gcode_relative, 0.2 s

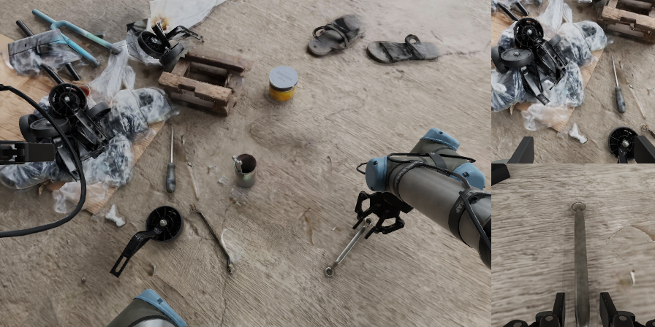R 332 -321 25, -51 49 -71, 69 72 0, 34. L 370 372 427, 48 2 -88, 0 -100 -2, 87. Camera 108 7 895, 45 -1 -89, -2 -100 0

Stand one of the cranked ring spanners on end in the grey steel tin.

T1 G91 G1 X-0.3 Y-0.1 Z-1.5
T2 G91 G1 X0.0 Y0.0 Z0.0 A0.0 B0.0 C0.0 S87.6
